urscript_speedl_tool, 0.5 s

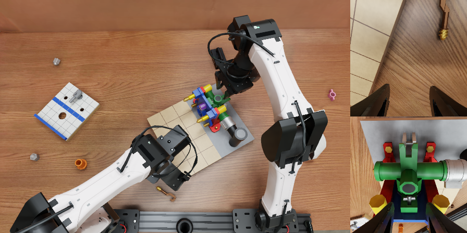R 150 704 352, -23 96 -13, 48 0 -88, 38. L -57 782 137, -3 100 9, -60 5 -80, 44. Camera 888, 0 93 36, 100 0 0

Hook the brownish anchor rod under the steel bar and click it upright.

speedl(in_tool([0.000, 0.000, 0.000, 0.00, 0.00, 0.00]), a=5) # right
rq_move(148) # right
speedl(in_tool([0.058, 0.057, 0.041, -0.03, 0.00, -0.01]), a=5) # left
rq_move(132) # left
